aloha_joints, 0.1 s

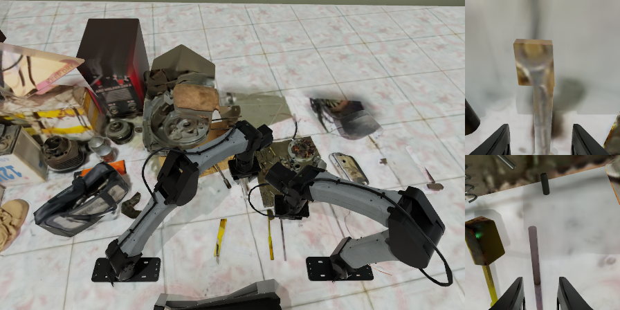R joints 46 79 48 -57 0 49, 153 -171 53, 3 3 -100, -6 -100 -3, 24. L joints -49 144 132 -82 4 -62, 298 -37 34, -9 0 -100, 21 -98 -2, 42. Camera -177 18 881, 57 -2 -82, -1 -100 1
[-0.863, 2.511, 2.310, -1.424, 0.071, -1.077, 0.42, 0.804, 1.379, 0.846, -1.000, 0.003, 0.862, 0.24]

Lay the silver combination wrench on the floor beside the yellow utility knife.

[-0.869, 2.534, 2.259, -1.349, 0.088, -1.075, 0.45, 0.468, 1.348, 0.916, -1.127, -0.010, 0.633, 0.25]
